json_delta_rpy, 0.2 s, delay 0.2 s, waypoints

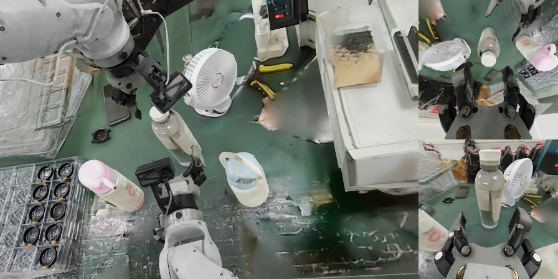R 425 83 136, 94 35 -5, 35 -94 0, 101. L 485 102 263, 0 1 -100, -82 58 0, 62. Camera 147 -205 759, 43 29 -85, 14 -96 -26

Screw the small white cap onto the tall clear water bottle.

{"right": {"position": {"x": -0.1, "y": -2.2, "z": -0.5}, "rotation": {"roll": 0.2, "pitch": 0.2, "yaw": 0.2}}, "left": {"position": {"x": -0.6, "y": -0.9, "z": 1.3}, "rotation": {"roll": -0.2, "pitch": 0.0, "yaw": 0.0}, "grip": 0.52}}
